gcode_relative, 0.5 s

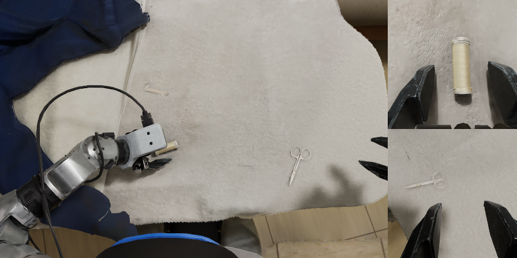R 196 -320 152, 47 58 -67, 80 -60 3, 39. L 244 48 10, 19 -67 -72, -97 -25 -1, 49. Camera 100 -14 710, 25 -1 -97, -3 -100 0

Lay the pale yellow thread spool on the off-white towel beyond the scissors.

T1 G91 G1 X0.0 Y0.0 Z0.0 A0.0 B0.0 C0.0 S40.3
T2 G91 G1 X-0.4 Y-0.1 Z0.0 A0.0 B0.0 C0.0 S50.0
